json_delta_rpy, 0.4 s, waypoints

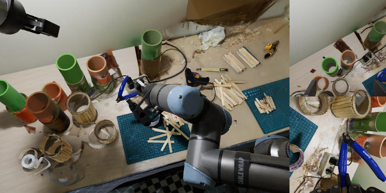R 451 -61 267, 56 24 -79, 66 45 60, 9. L 556 170 547, 43 -22 -88, -51 -86 -3, 87. Camera 94 20 1010, 41 -11 -90, -26 -96 0

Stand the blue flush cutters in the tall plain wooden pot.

{"right": {"position": {"x": 46.6, "y": 169.3, "z": 29.3}, "rotation": {"roll": -38.4, "pitch": -0.7, "yaw": 5.4}, "grip": 0.00}, "left": {"position": {"x": 0.0, "y": 0.2, "z": -0.2}}}
